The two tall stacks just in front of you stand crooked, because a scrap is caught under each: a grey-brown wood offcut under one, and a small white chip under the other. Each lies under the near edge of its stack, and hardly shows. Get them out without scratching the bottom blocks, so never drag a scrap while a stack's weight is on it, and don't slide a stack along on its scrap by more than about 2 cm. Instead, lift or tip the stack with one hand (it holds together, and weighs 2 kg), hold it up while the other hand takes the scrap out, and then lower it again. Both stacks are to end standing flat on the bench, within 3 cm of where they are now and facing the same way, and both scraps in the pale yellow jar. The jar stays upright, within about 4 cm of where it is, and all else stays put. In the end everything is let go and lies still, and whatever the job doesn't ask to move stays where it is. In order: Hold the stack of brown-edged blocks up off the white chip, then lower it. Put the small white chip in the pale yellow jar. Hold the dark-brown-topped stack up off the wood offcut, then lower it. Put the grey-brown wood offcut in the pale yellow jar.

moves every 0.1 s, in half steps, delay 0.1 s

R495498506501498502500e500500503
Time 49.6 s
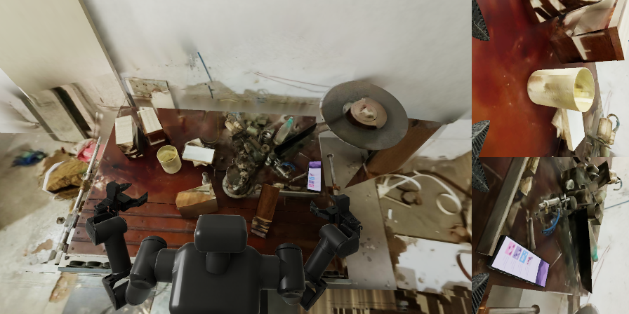C562 R610800357477559578596499529095e570792255 L393801374538556573589499454095e403788257

R478490524504494502500e502500513
R453478551510486503500e505502526
R425462574515478506500e507502540
R401448592519472508500e509500556
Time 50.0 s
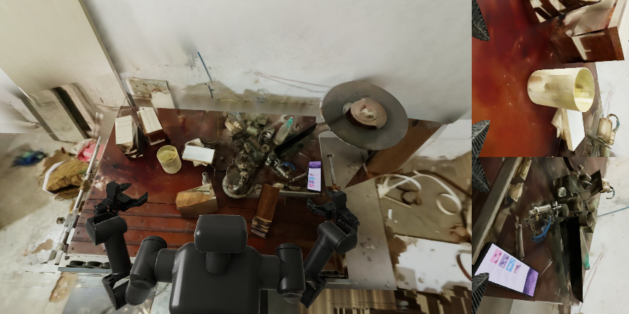C562 R603797363470555578593499536095e570792258 L393801374538556573589499454095e403788257

R377432603522466509500e511498567
R354416605523460508500e513494578
R333402601526454508500e514488585
R315390590526450508500e514482592
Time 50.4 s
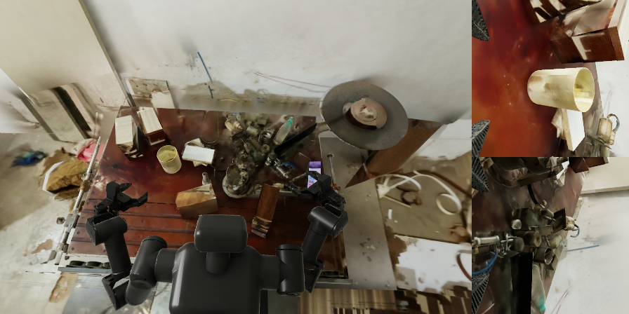C562 R572780385444538573579498561095e573791273 L393801374538556573589499454095e403788257

R300386570526448505500e513476598
R291382548524446502500e515468599
R286388521520444500500e513458600
R288398495519442496500e515450599
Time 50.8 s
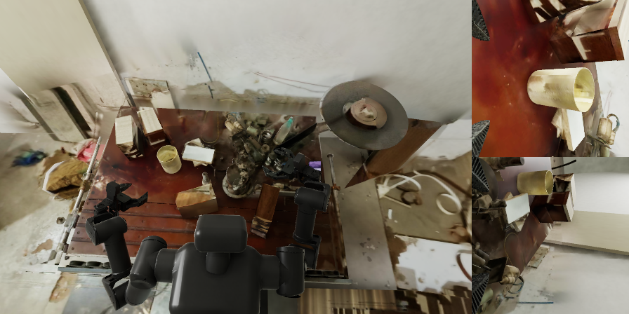C562 R535761394421526555555490583095e575786289 L393801374538556573589499454095e403788257

R296416471515444494500e514442595
R309436453512446489500e513436590
R327460437508448484500e512430586
R349482426506452481500e513424578
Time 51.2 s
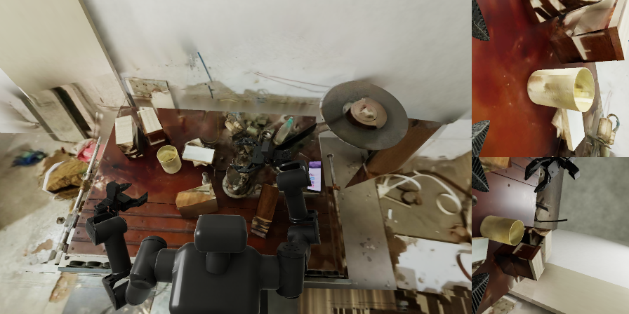C562 R494746387406526522518481597095e577775307 L393801374538556573589499454095e403788257

R375506424500458477500e515420569
R400526427498464474500e514418562
R425540434497470472500e515418554
R448552441494476472500e514418545
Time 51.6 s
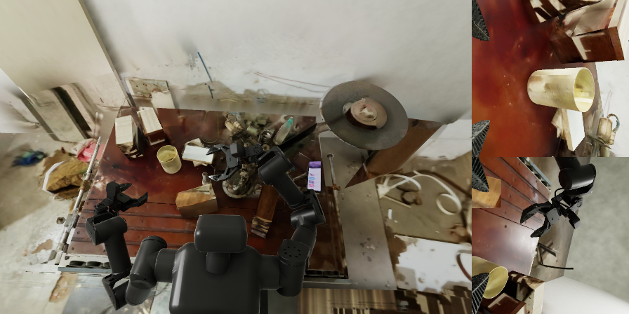C562 R470749370408540494486482597095e580760320 L393801374538556573589499454095e403788257

R472562453493484470500e515420536
R492566466490490470500e514422529
R508564477491494472500e514426525
R519560488492498473500e513432518
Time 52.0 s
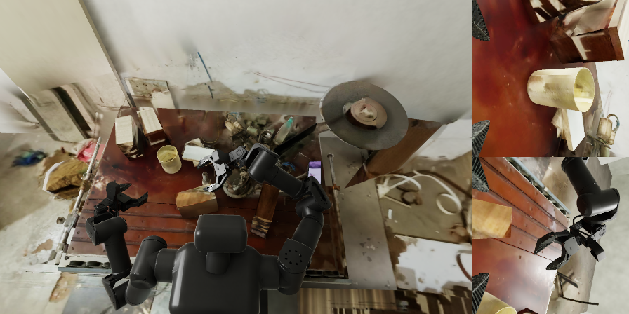C562 R464763359420557479472495596095e582744327 L393801374538556573589499454095e403788257

R525554496492500476500e511438514
R528546504494502479500e510444510
R530538507494504482500e509454506
R528528507496506485500e508464504
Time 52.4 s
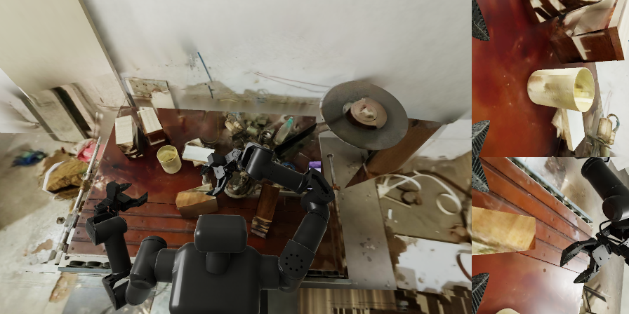C562 R468772358428565476472504596095e584735329 L393801374538556573589499454095e403788257

R522520509497506490500e506474501
R515512506498502494500e504482499
R508506507e503492500
R504500505
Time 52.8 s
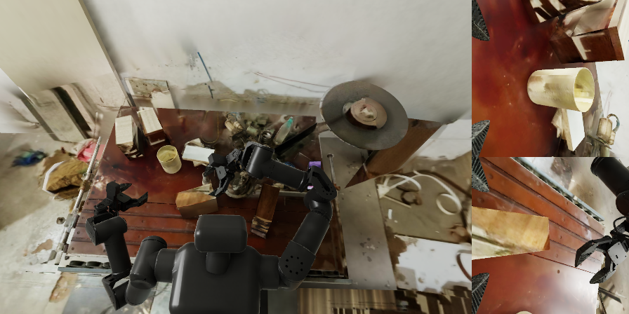C562 R471776359432569476474508596095e585730330 L393801374538556573589499454095e403788257

hold
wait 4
R492508496
R484518495
R477524490
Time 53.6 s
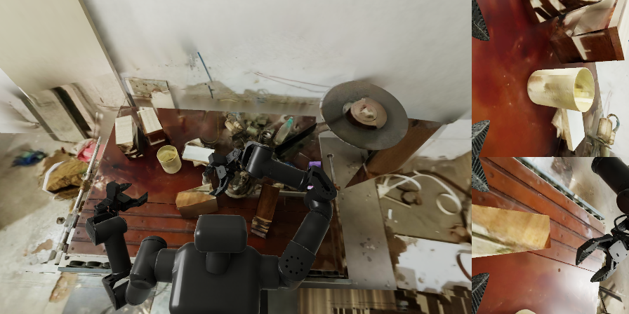C562 R471776359432569476475508596095e585730330 L393801374538556573589499454095e403788257

R476524488
R477522490
R477524490
R484518492
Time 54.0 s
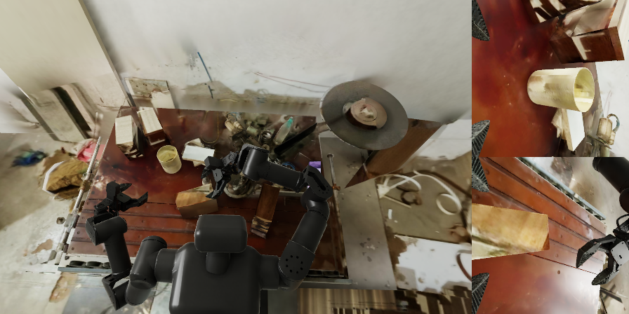C562 R466781357432569476475508596095e582732331 L393801374538556573589499454095e403787257

R484518492
R482520493 Le491494494
R477524490 Le490494493
R476524488
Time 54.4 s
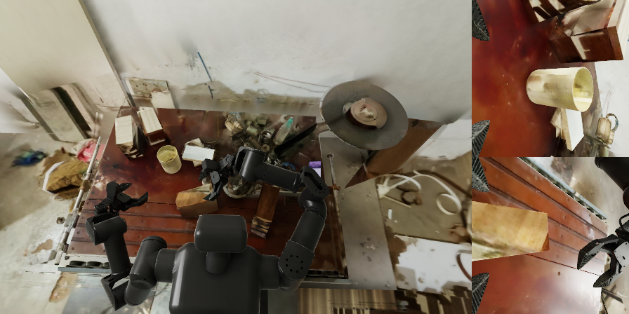C562 R464784356432569476475508596095e580734331 L393801375539556573589499454095e402787257

R476524488
R477524490
R484516492
R483514490
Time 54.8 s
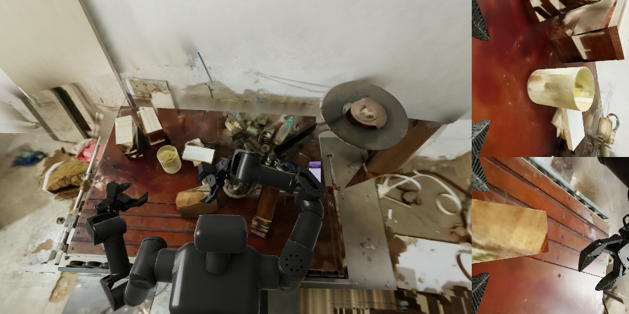C562 R460788355432569476474508596095e577737332 L393801375539556573589499454095e401787256

R480518493
R477524490
R477522490
R477522490 L508502497500502500500
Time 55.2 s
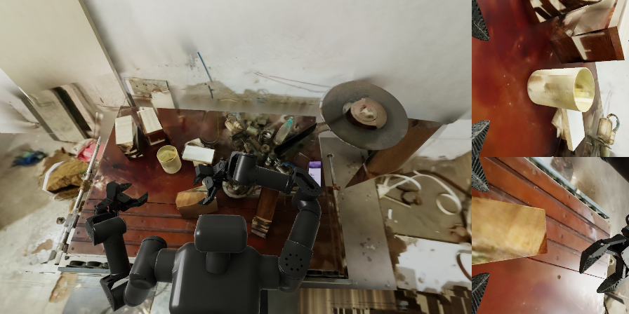C562 R457791354432569476475508596095e575739333 L393801374538556573589499454095e401787256

R477522490 L515504494498506501500
R476522488 L521506492498508501500e490492487
R483516490 L518504494498506501500
R488510494 L518508491497506502495
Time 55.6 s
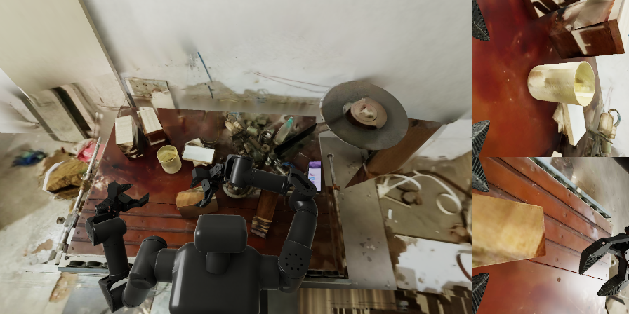C562 R453795352432569476475508596095e572741333 L395801373540557572588499452095e400786255

R490508497 L527508490497510502495
R492506496500500500460 L532510486497512502494
R495502496500500500460 L532510486497512502495
R498502497500500500460 L521508492498508501500
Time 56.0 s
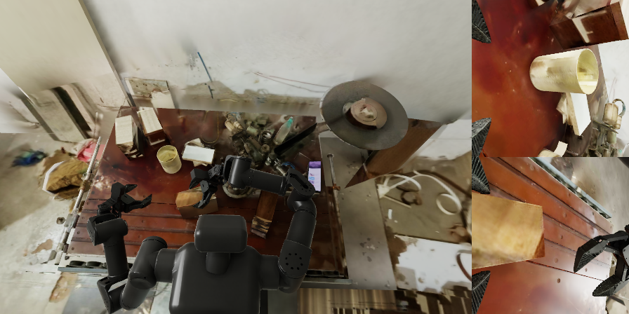C562 R452796352432569476474508596085e571742333 L399802371543559568585500447090e399785253

R497502500502502499460 L521508492498508501500
R497502500502502499460 L526510488498510501500
R497502500500500500460 L532510486497510502495
L532510486497510502495
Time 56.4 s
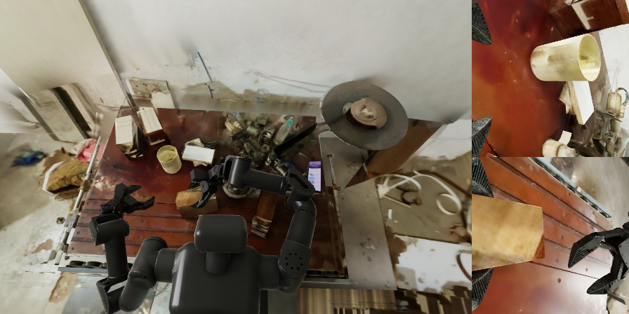C562 R452796352432570476475508596079e571742333 L404804369546560565581500442088e399784251

L521506492498508501500
L521508492498508501500
L526508488497510502500
R493490500504500502490 L532510486497512502495
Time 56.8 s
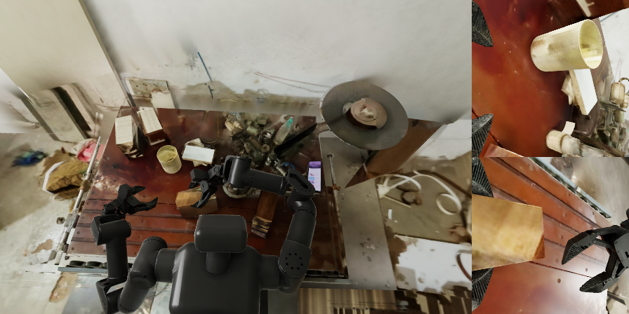C562 R452796352432569476475508596079e571742333 L407805368549561562578501438084e398783250

R490480503505498504490 L532510486497512502495
R486474505504498505490 L528510487498510501500
R488464504508498507490 L526508488498510501495
R490452500510498507490 L528510487497510502500
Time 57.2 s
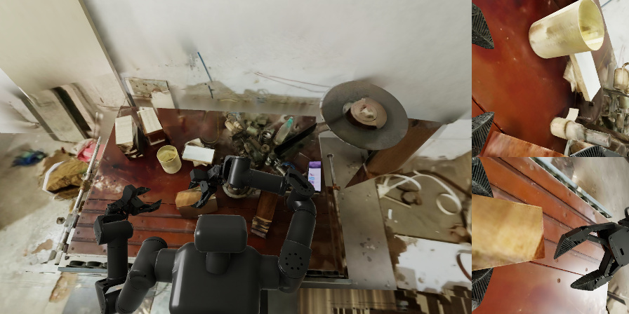C562 R451796352432570477475507597079e571741333 L412806365552563558574501433080e397782249

R491444494512498509490 L530508487497510502500
R488438494510498510490 L532508486497510502500
R490440493512498509490 L531510484497512502500
R492448496509498508490 L522508489498510501500
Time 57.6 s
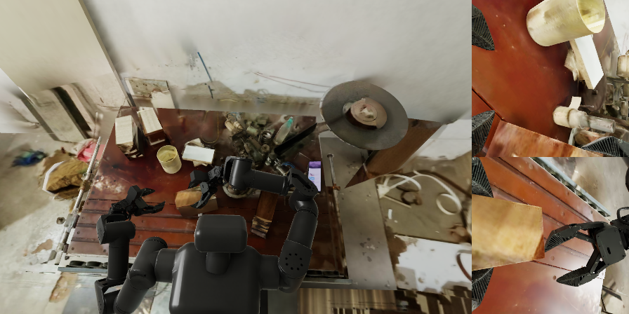C562 R452792351431570481475502597079e573740333 L417807363554565554570502428077e396781248

R501458494506500508490 L522508489498508501492
R510468490503502508490 L526510485497510502492
R515474486502504506490 L532510483497512502493
R516474485502504506490 L531508484498512501500
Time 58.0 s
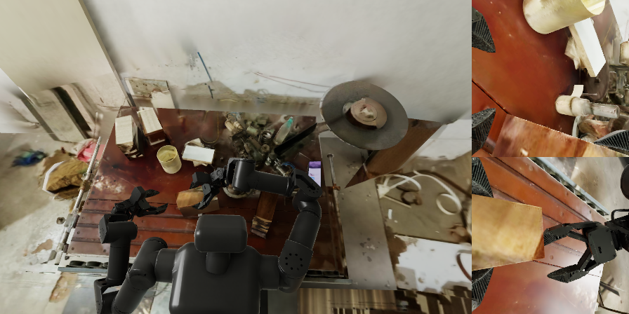C562 R455790349430570484478501597079e577740331 L422809360556567549564502424070e395780247

R512472489502504506490 L528508487498510501500
R511470492503504508490 L526508485497510502495
R513470490503504508490 L528508484497510502495
R516470488502504506490 L530510483497510502500
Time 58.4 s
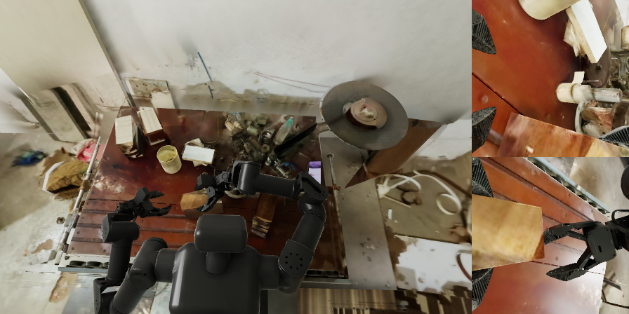C562 R460790347430570486482501598079e582741329 L427810358558568545559502420067e394779247

R517470490502504506490 L532510483497512502500
R508470494503502508490 L525508486498510501500
R509470496503502508490 L523508488498510501495
R514470492505502506490e528488487 L526508485498510501495
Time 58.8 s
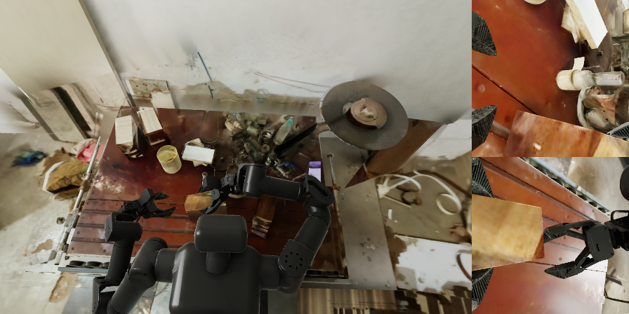C562 R465790345429569488485502599079e587741326 L431811355560569540554502416065e393778247

R517470490505502506490 L531508482498512501495
R517472490505502506490 L531510482497512502500
R508472494503502508490 L522508486497508502500
R508470494502502506490 L523506488498508501495
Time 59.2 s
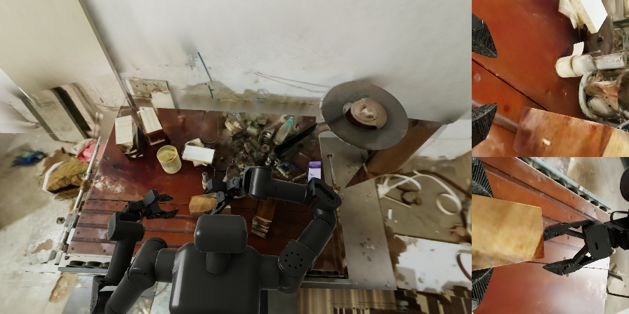C562 R469789343429569490487502599079e592740323 L435812353561571536549502413061e391777247

R511470494505502506490 L526508485498510501495
R518470494506502505490 L531510482498512501500
R520472493504502505490 L530508480497512502500
R509472496504502505490 L522506486498508501500
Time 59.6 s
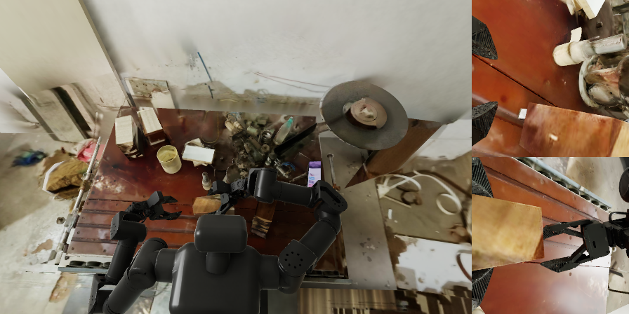C562 R474788341428569492490502599079e596739319 L440814350562572531544501410057e390776247

R512474499504500505490 L522506486498508501495
R514474499506500505490 L525508484498510501495
R517474500506500505490 L528508484498510501500
R513472500506500505490 L524508485498510501500
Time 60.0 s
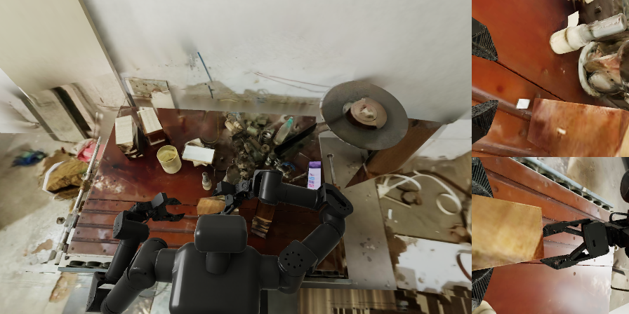C562 R480788340429570493492501600079e601738316 L445815347563573527538501407052e389775248

R510472500506500505490 L522506486498510501500
R503474500505498506490 L516504491498506501500
R493474500504498505490 L516504491498506501493
R490476503504498505490 L516504491498506501493
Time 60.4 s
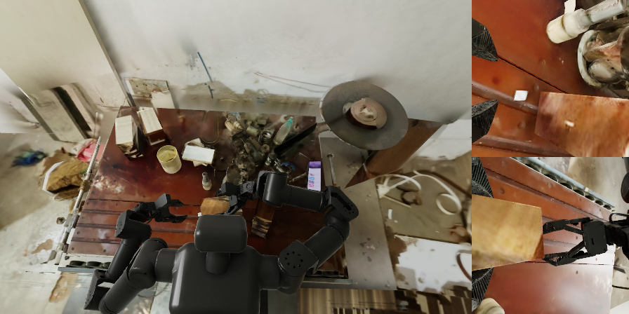C562 R482788339429570494492501600079e604737313 L447816345563574523534501406052e388775249

R490476503505498506490 L517504490500506500494
R488474504505498506490 L516504491500506500500
R488476504505498506490 L514504492
R490476503504498505490 L514504492498504501500
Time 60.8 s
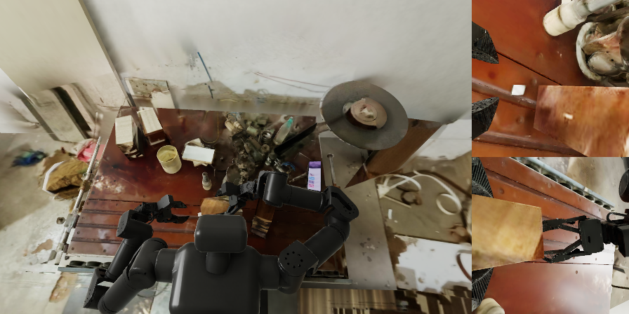C562 R483788340429570494492501600079e604737313 L449816344564574521531501405046e387774250

R490476503505498504490 L512502493498506501500
R490476503504498505490 L511502494
R488476504505498506490 L511502494
R487476502505498506490 L512504493500504500500
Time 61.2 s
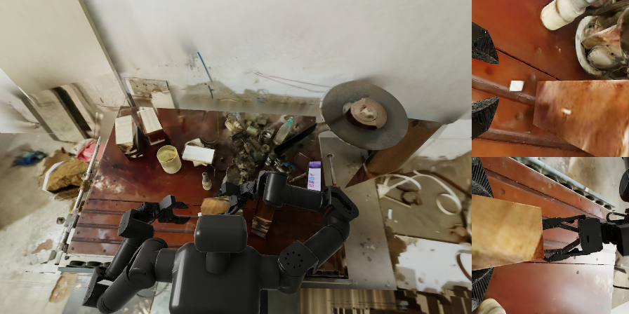C562 R483788339429570494492501600079e604737313 L451817343564575519528500404046e386774251

R488476504506498505490 L512504493
R488476504505498504490 L511504494500504500500
R488476501504498505490 L511502492498506501500
R487476502505498506490 L511502494
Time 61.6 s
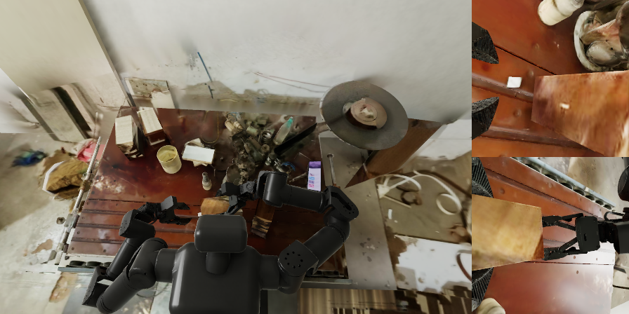C562 R483788339429570494492501600079e604737313 L453817342564575518526500404046e386774251

R488476504505498506490 L511502494
R488476504505498506490 L512502493500504500500
R490476503504498505490 L508502494
R490476503504498505490 L505502496
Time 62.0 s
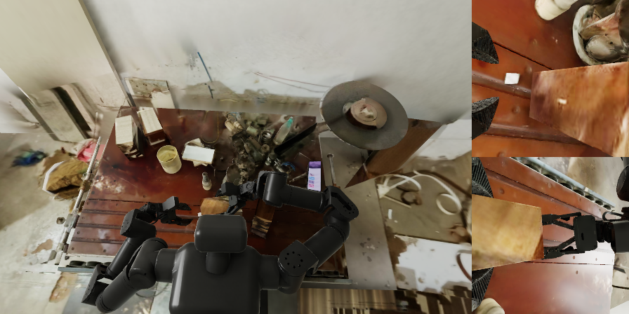C562 R482788339429570494492501600079e604737313 L454818341564575516524500403046e385774252

R490476503504498505490
R489476506506498505490
R489476506506498505490
R490480503504498505490
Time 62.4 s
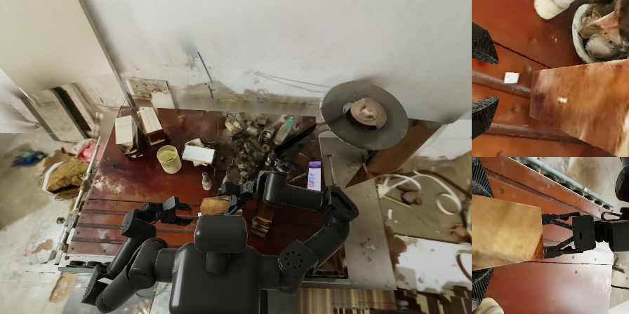C562 R482787340429570494492500600079e604737313 L455818341564575516524500403046e385774252

R493484500
R491484502
R491484502
R492484503
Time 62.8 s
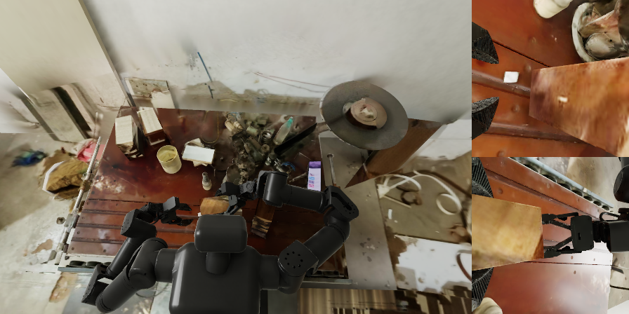C562 R482787340428569494492500600079e604737313 L455818341564575516524500403046e385774252

R492484503
R492484503
R492484503
R492484503
R494488502
R497494500
R498496497
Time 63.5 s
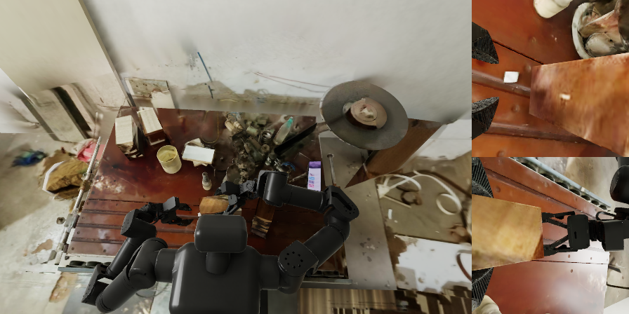C562 R481785340427569494492499600079e604737313 L455818340564575515524500403046e385774252

R499496498
hold
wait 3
L518520511500500500494
L537538520500498500494
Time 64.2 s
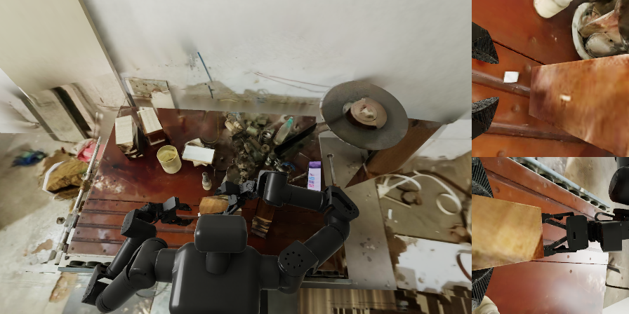C562 R481785340427568494491499600079e604737313 L456819341564575516524500403045e386775253

L542542516500498500495
L537538510
L524524505
L512512503
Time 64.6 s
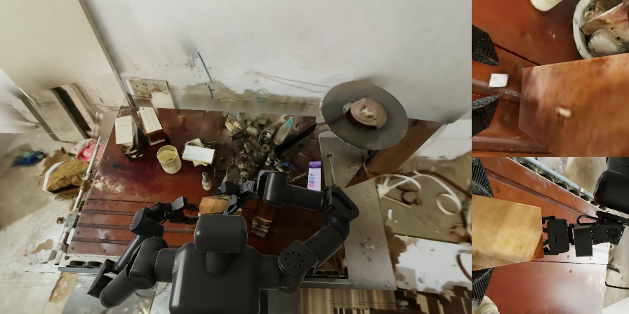C562 R481785340427568494491499600079e604737313 L462826344564575516525500403040e388777257

L504504505500500500460
L501502502500500500460
L497504500498498501468
L494504499498498501484
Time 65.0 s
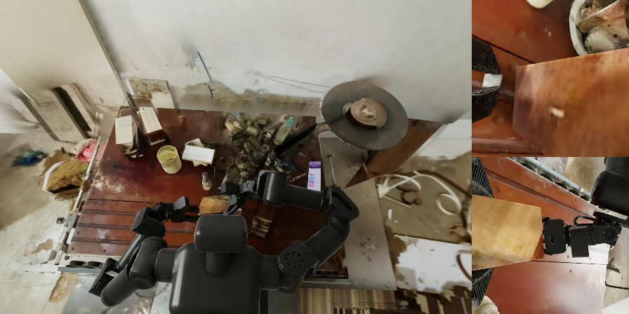C562 R481785340427568494491499600079e604737313 L464826344564575516524500403017e388778258

L494504499498498501484
L494504499498498501484
L483462498
L474418495
L481432504
L492474509
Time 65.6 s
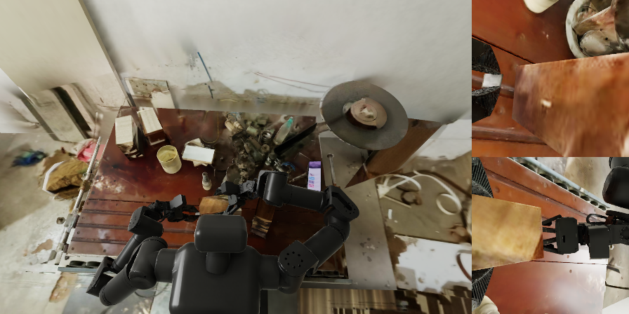C562 R481785340427568494491499600079e604737313 L461816343564575516524499403017e386777259

hold
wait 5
L488488524501502504490
L476478548502502509490
L471472564503504510490
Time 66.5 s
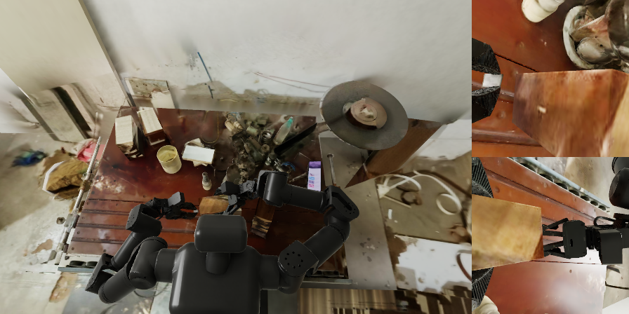C562 R481785340427568494491499600079e604737313 L458814348561577516524500403017e384775265

L473470563500504510490
L469468566501502512490
L471468564503502510490
L471468562501502512490
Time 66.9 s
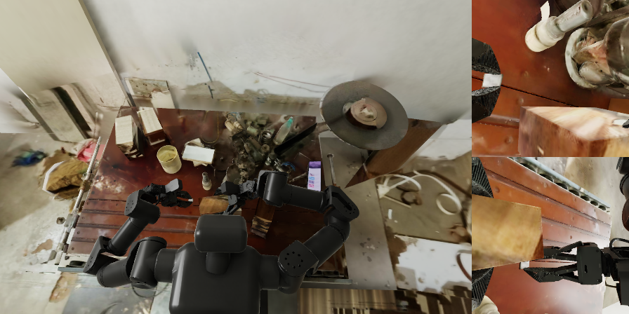C562 R481785340427568494491499600079e604737313 L452808360556582515522502403017e380771280

L470468560501502512490
L470466563501502512490
L469468561500502510490
L469466561501500512490
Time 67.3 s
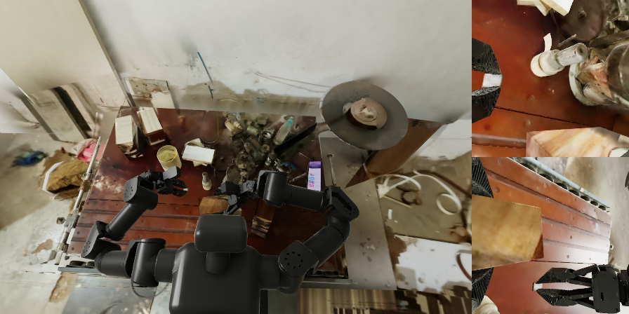C562 R481785340427568494491499600079e604737313 L445801372550586514521504402017e378765293

L469466558501500512490
L469464558501502512490
L466464561501502512490
L465464559501500512490
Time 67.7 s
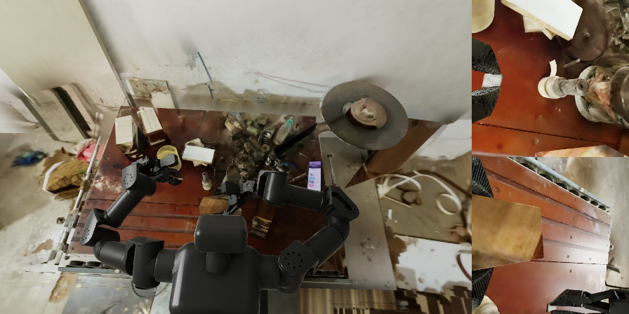C562 R481785340427568494491499600079e604737313 L440795381544589514520505402017e378758303

L466466558501500512490e497448545
L466466558502500513490e497444542
L460464560504500515490
L462472559501500514490
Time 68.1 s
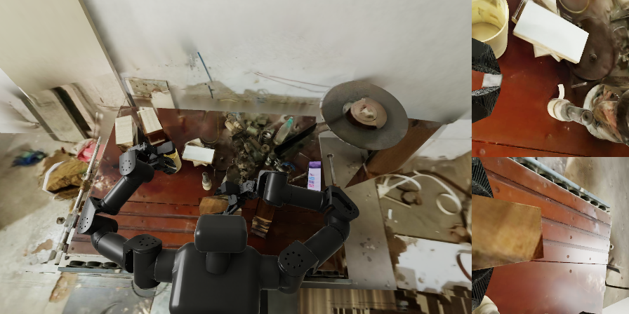C562 R481785340427568494491499600079e604737313 L431787394535593515519509402017e378749313

L462478559499498516490
L465482554498498514490e514458539
L479488536499500508490e506462525
L477492532500500510490
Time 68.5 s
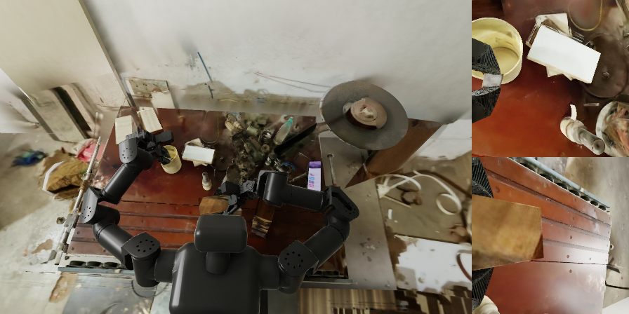C562 R481785340427568494491499600079e604737313 L425784404527595514519509402017e381743320

L478500531498500511490
L483502528497500510490
L487502522498500507490e508474517
L489502518499500506490e502470513
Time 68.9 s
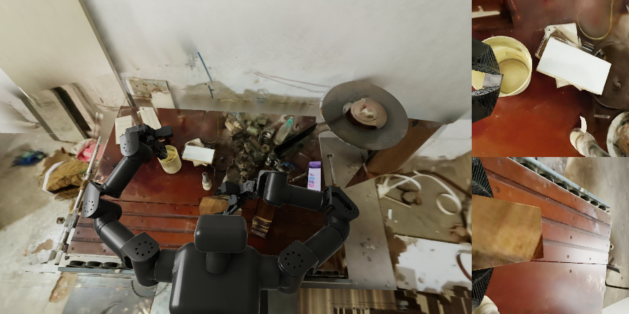C562 R481785340427568494491499600079e604737313 L422783409522597514519509402017e383739324

L486500515500500507490
L490500513
L494504509498500504490
L493504508
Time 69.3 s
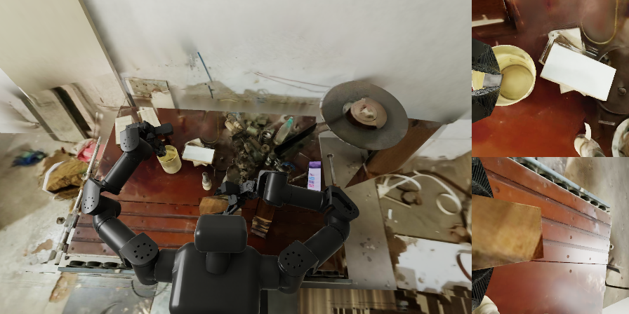C562 R481785340427568494491499600079e604737313 L419783412518597514519510402017e384735326

L496504508498500504490e503478508
L494504509e500476507
L490500507
L494502502
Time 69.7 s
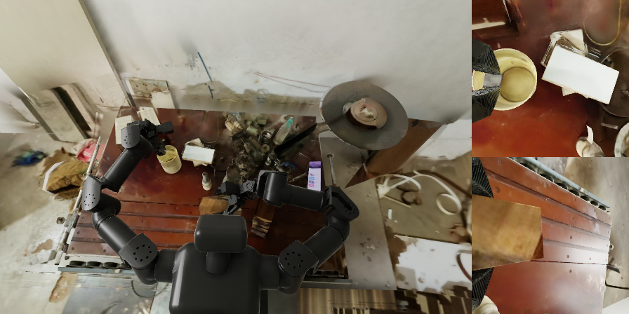C562 R481785340427568494491499600079e604737313 L418783414517598513519510402017e384733327

L497504500
L498504501
L500504500
L500504500
L502504499
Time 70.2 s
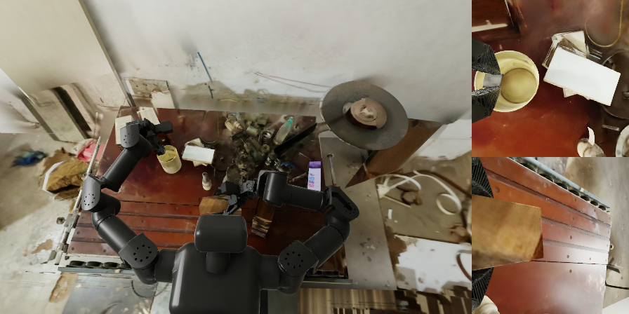C562 R481785340427568494491499600079e603737314 L418782414517598513519510402017e385733327

L502504499
L502506499
L500506500
L500504500
L502504499
L502504499
L502506499
R488504501 L502514499498500504490
R477508502 L503524500
R470510503497498500490 L503528500495502504490
R470514500 L500530500
R473512500 L500528500495500504490
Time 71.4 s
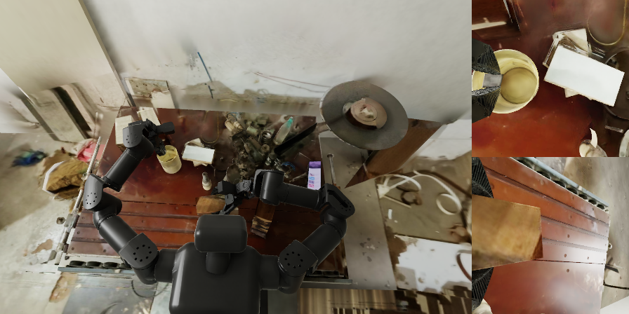C562 R476785341427568494491499600079e600738317 L418786414515598512518509402017e386733328

R475512504497496500490 L500528500e504492505
R474512505 L502528499496500505490e504490505
R470510507499496498490 L496524501496500505490
R469508506500496500490 L500526503
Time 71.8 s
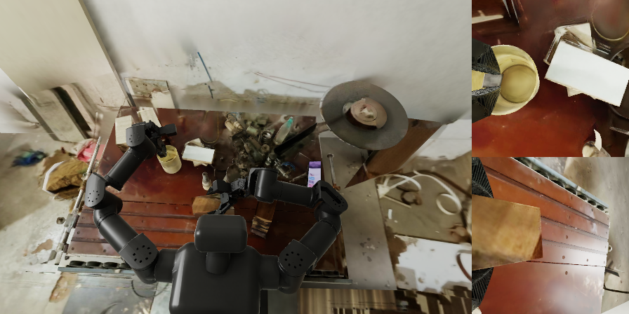C562 R472787342427568492489500599079e596740320 L419790415513599510519507402017e387733329

R474508505500496500490 L501526502497500502490
R474508505499494498490 L502528499
R471506504499494498490 L502528499496502505490
R469506508500494500490 L499530498496500505490
